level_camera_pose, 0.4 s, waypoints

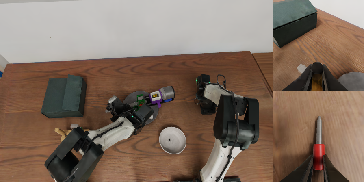R 390 801 323, 52 85 -5, -8 -1 -100, 15. L -116 708 304, -60 42 68, 72 -8 69, 15. Camera 819, -1 88 48, 100 1 0
R598700331552585495492499400015 L471677326440542568572492569015

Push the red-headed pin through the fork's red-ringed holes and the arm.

R598700331552585495492499400004 L471681327439542567572494569000
